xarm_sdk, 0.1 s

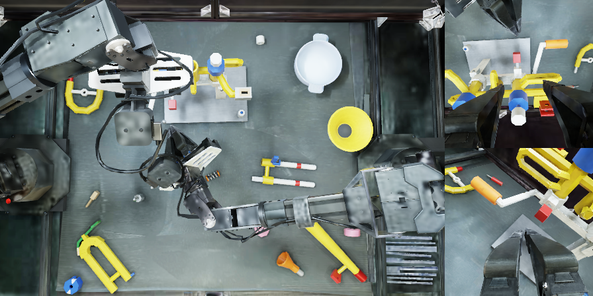R 95 89 162, 83 44 -34, 55 -73 41, 0. L 149 100 297, -8 -3 -100, -4 100 -2, 46. Camera 1 -5 857, 8 -2 -100, 0 -100 2
right.set_servo_cartesian([94.6, 89.4, 162.0, 129.8, -58.0, 82.5])
right.set_gripper_position(0)
left.set_servo_cartesian([148.6, 99.8, 297.3, -178.6, -4.7, -178.0])
left.set_gripper_position(632)

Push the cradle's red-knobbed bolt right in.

right.set_servo_cartesian([102.2, 90.4, 170.3, 128.3, -59.1, 83.3])
left.set_servo_cartesian([147.4, 98.8, 292.3, -179.9, -4.4, -177.7])
left.set_gripper_position(634)
